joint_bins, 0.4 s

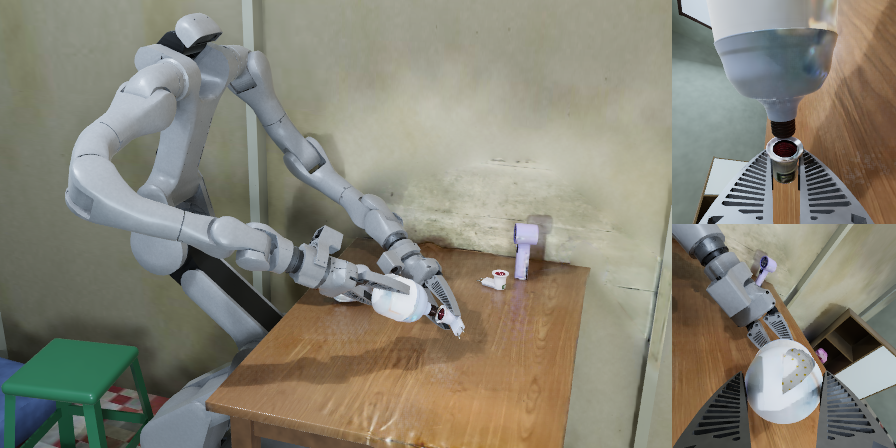R joints -80 -74 -20 -113 18 0 12, 547 -178 155, 68 56 -47, 72 -40 56, 101. L joints 47 19 44 -70 44 -9 -12, 665 -88 77, 67 -64 -38, -49 0 -87, 35. Camera 961 -1668 885, -32 88 -34, 94 34 0

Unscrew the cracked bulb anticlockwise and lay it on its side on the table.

109 134 151 126 123 127 136 190 128 128 128 128 128 128 128 0
